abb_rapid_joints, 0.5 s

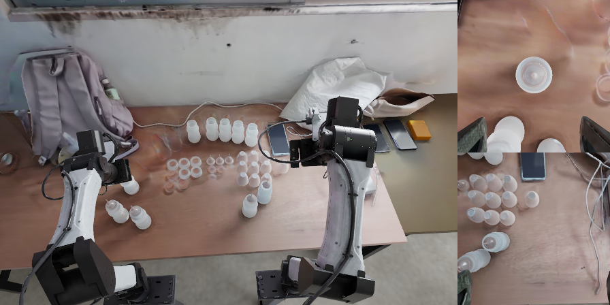R joints -13 76 99 -85 -5 -12, 267 -276 325, 48 -2 -88, 0 -100 2, 98. L joints 13 79 67 -53 0 0, 313 302 176, 40 10 -91, 22 -97 0, 67. Camera -116 -43 933, 55 -2 -83, -5 -100 -1
T_ROB_R: MoveAbsJ [-13.3,75.6,98.7,-84.8,-5.2,-12.0], vmax, fine, tool0;
T_ROB_R: g_MoveTo 98.2;
T_ROB_L: MoveAbsJ [12.6,78.6,66.6,-53.3,-0.1,0.0], vmax, fine, tool0;
T_ROB_L: g_MoveTo 67.2;

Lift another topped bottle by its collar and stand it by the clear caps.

T_ROB_L: MoveAbsJ [12.6,88.8,64.2,-41.6,-0.2,0.5], vmax, fine, tool0;
T_ROB_L: g_MoveTo 67.9;
